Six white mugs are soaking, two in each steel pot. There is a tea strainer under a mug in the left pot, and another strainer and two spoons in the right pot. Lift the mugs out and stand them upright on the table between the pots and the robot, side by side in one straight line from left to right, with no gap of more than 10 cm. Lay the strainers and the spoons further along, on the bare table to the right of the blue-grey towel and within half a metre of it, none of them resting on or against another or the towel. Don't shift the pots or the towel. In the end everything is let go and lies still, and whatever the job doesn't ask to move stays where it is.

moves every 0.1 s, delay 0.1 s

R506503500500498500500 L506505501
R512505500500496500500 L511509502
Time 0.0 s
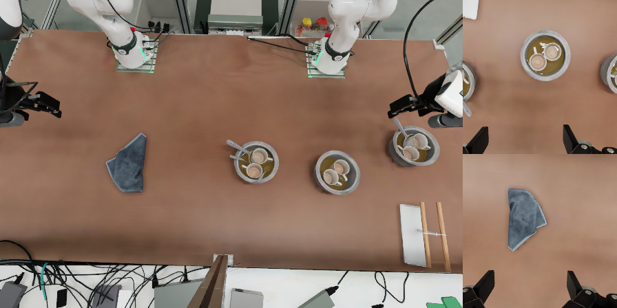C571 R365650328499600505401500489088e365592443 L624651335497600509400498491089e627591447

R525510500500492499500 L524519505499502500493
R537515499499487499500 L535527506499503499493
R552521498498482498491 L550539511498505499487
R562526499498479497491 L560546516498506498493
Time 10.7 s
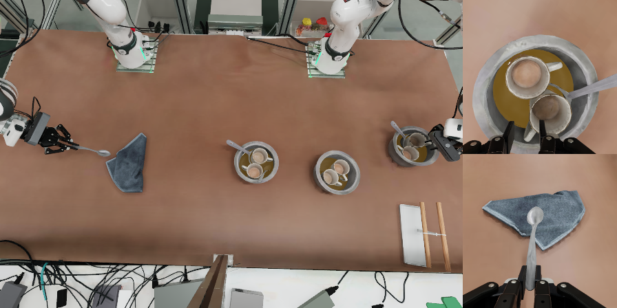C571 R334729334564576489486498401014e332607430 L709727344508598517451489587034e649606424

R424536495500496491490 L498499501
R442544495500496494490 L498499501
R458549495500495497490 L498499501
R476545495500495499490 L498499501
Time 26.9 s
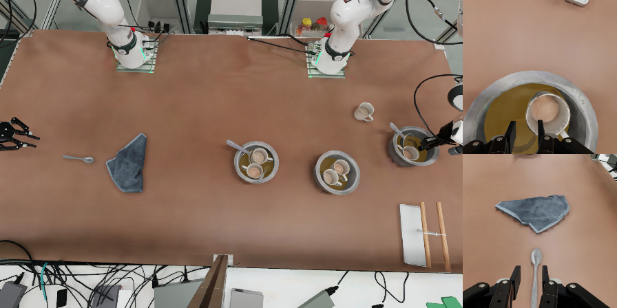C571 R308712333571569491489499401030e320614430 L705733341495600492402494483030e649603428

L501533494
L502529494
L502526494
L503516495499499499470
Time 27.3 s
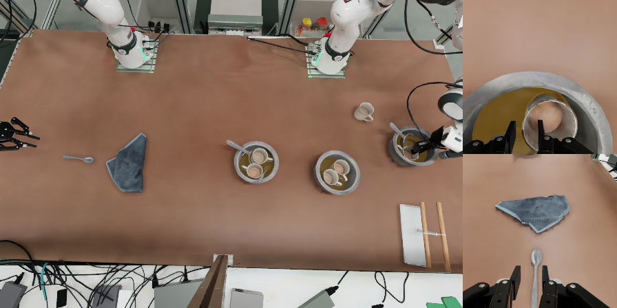C571 R308712333571569491489499401030e320614430 L704743341495600492402494483030e651607424

L503509495499499499470
L503503496498499499472
L503501496498500499489
L503500498498500499493
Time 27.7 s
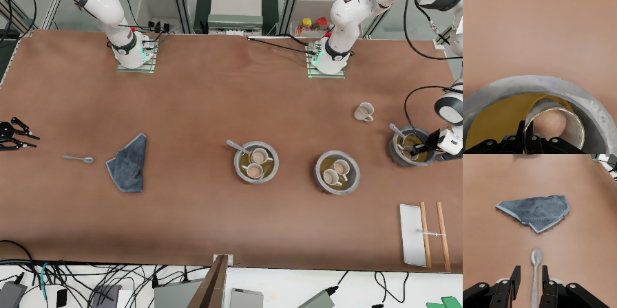C571 R308712333571569491489499401030e320614430 L704746340495600492402494482007e652609422

L503500498498500499494
L503493498498500499493
L503487498
L502476498
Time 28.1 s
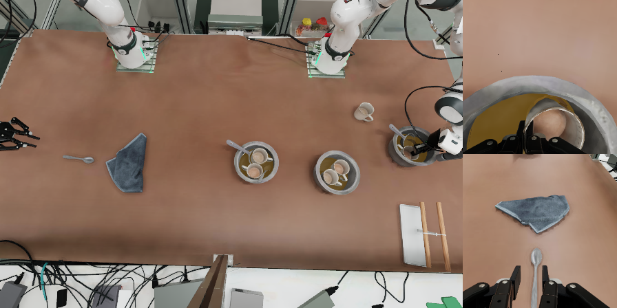C571 R308712333571569491489499401030e320614430 L705746340495600492402494482007e652609422

L500467499
L498451502
L497438505
L498433507
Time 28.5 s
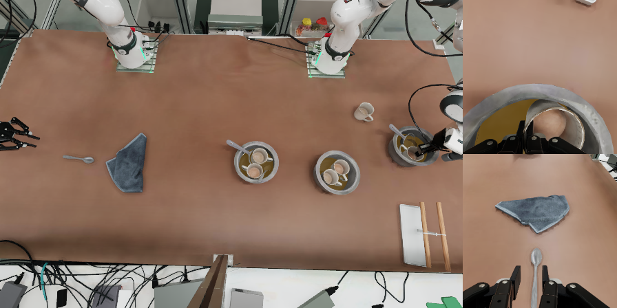C571 R308712333571569491489499401030e320614430 L705739338495599490402493483007e651607424

L499433510
L500446511502499498494
L501458512503499497494
L501475511504498496494
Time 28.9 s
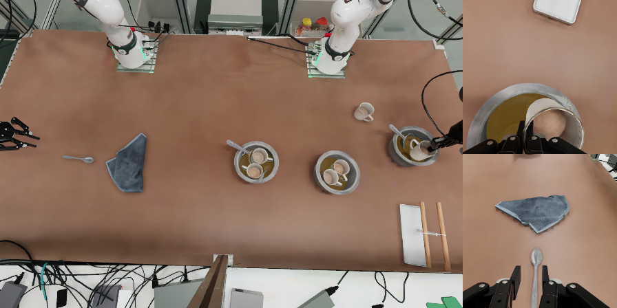C571 R308712333571569491489499401030e320614430 L704722337493599488402491484007e648601431

L502487511504498496494
L502493510504498496494
L502495509503498496494
L502495509503498496494
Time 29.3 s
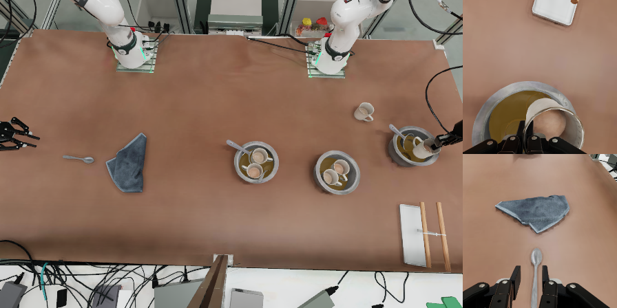C571 R308712333571569491489499401030e320614430 L704719337493599488402491484007e648600433

L502495509503498496494
L501494508503498497494
L499494507
L498495505
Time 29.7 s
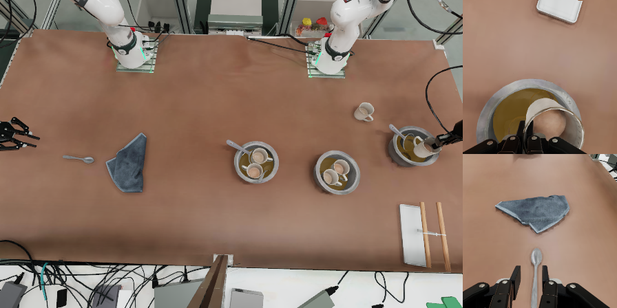C571 R308712333571569491489499401030e320614430 L705718338495599491402494482007e647600433

L499497504
L499500504
L499502503
L499502501
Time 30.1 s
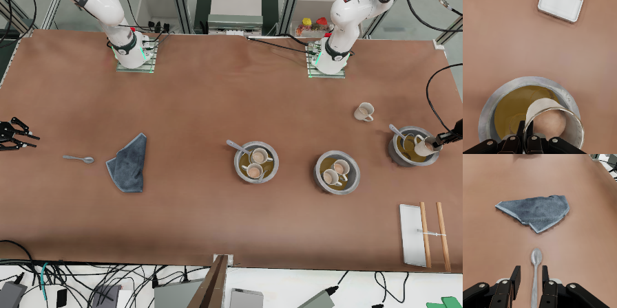C571 R308712333571569491489499401030e320614430 L705717339496600491402494482007e646599434

hold
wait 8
L500494502
L500489505
L497485519500504500494
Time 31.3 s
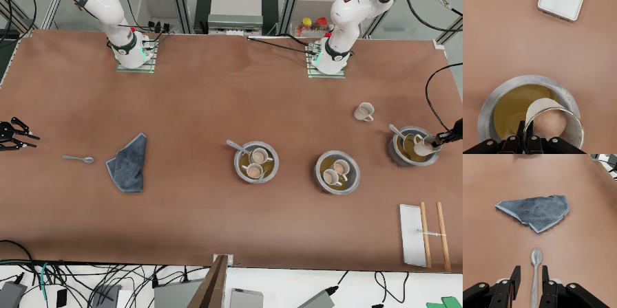C571 R308712333571569491489499401030e320614430 L705717340496600491402495482007e646599435

L493483533501508501494
L487486557503518502494
L484489575504526503494
L481493590504531504494
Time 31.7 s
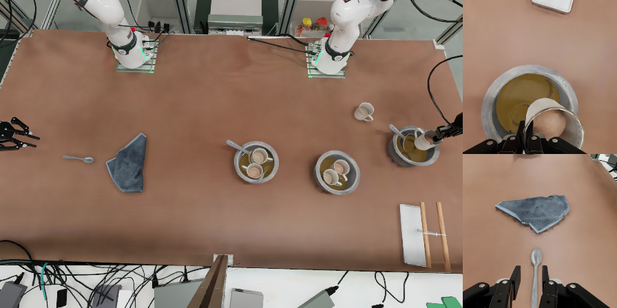C571 R308712333571569491489499401030e320614430 L703713347496600493401495491007e644596441

L478496598503533505494
L477506595503534505494
L477515588502535506494
L481532570501526504494
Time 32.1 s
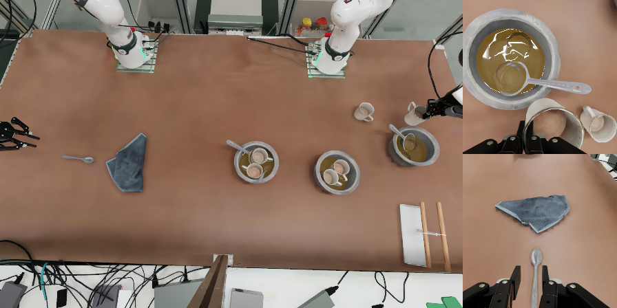C571 R308712333571569491489499401030e320614430 L698714373491600499403491523007e640590455

L485546554500517503494
L492557534500509501494
L497564520500505501494
L502559509500503501494
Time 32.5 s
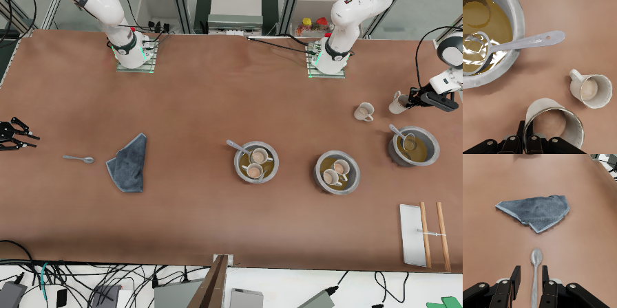C571 R308712333571569491489499401030e320614430 L693726389488599502409489539007e638589460

L505554502
L506544498
L505535496
L504528495
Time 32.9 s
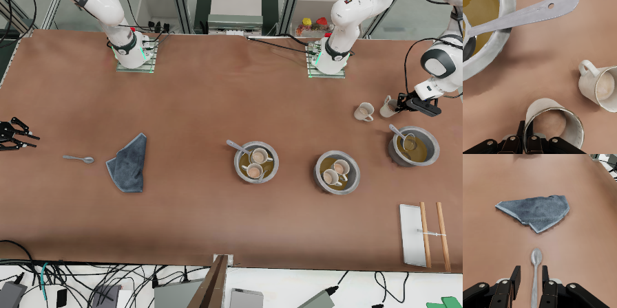C571 R308712333571569491489499401030e320614430 L693740391490599503409489541007e642592452

L503523494
L503517493499501502524
L503512493499500502524
L503509493499500502524
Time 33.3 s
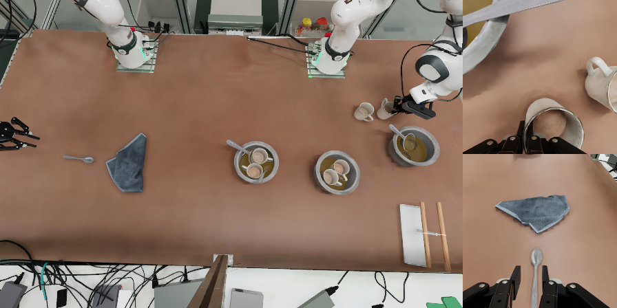C571 R308712333571569491489499401030e320614430 L693746392490599504409489541013e645593447

L504507493498500502510
L503499495
L501491496
L501475496
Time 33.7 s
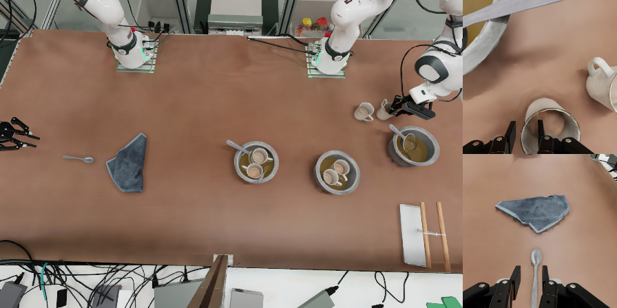C571 R308712333571570491489499401030e320614430 L693746391490599503409489541030e644593447

L500459496
L496449492
L493444489
L492455489501493500500
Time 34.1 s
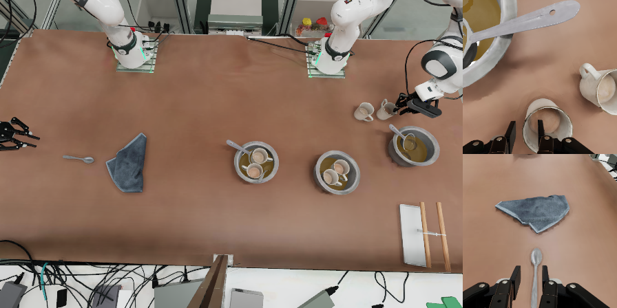C571 R308712333571570491489499401030e320614430 L693737389489599502410489542030e642591452

L491468489503486498500
L491478488504476495500
L490482487506468493500
L487480482505458491500
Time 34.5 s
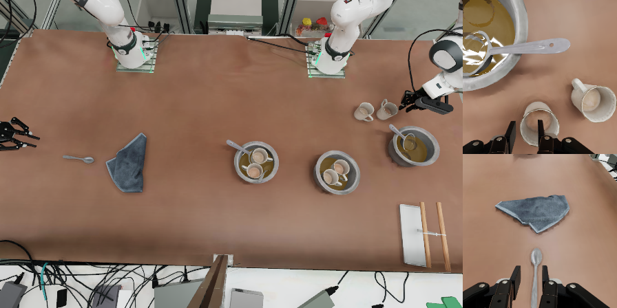C571 R308712333571570491489499401030e320614430 L690726385493600502403493522030e637589460

L485476478505452489500
L483472473503448488506
L483471472502448488506
L488477479501461491506
